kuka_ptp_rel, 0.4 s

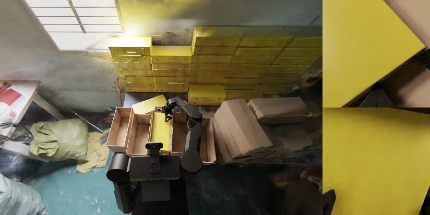R joints -74 16 91 -39 -81 77 61, 500 -78 148, -30 33 -89, 95 20 -25, 100. L joints -28 -2 -36 131 -8 -9 -61, 182 -27 122, 52 -49 -70, -64 -77 6, 0. Camera -148 -44 1335, 54 0 -84, -3 -100 -2

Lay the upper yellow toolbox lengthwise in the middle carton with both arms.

R: PTP_REL {A1 0.70, A2 -0.52, A3 -1.66, A4 2.18, A5 2.74, A6 0.26, A7 -0.51}
R: GRIP(99.4)
L: PTP_REL {A1 0.04, A2 0.51, A3 -0.64, A4 -1.28, A5 -1.11, A6 0.00, A7 -2.05}
